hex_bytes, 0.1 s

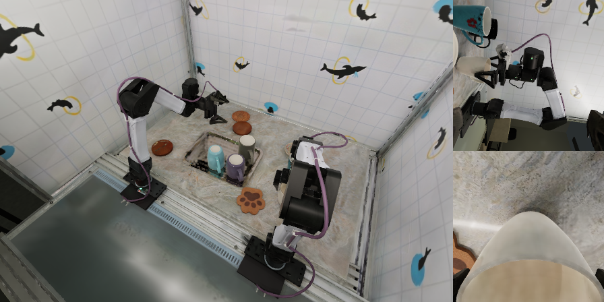R 247 698 419, 0 100 0, 94 0 -35, 96. L -5 546 724, 87 0 -50, 7 -99 11, 96. Camera 783, 0 74 67, 100 0 0

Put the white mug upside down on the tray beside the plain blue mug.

800800800800800800543800800800800800800000
